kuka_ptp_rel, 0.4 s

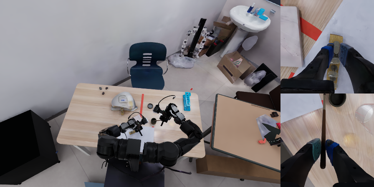R joints 63 52 -70 91 72 32 -79, 296 -154 191, 2 16 -99, 94 -33 -4, 6. L joints -30 -17 66 73 -33 -5 54, 266 5 27, 18 -27 -94, -83 -55 0, 8. Camera -160 -11 1254, 53 3 -85, 11 -99 3

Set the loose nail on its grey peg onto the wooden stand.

R: GRIP(0.0)
L: PTP_REL {A1 0.09, A2 0.11, A3 0.18, A4 -0.11, A5 0.33, A6 0.24, A7 -0.18}
L: GRIP(22.5)
